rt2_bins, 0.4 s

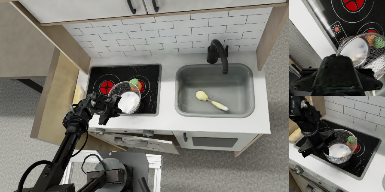R 194 6 74, 20 -11 -97, 83 -52 22, 4. Camera -9 -250 737, 35 23 -91, 6 -97 -23

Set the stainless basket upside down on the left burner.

0 128 128 127 127 129 129 255
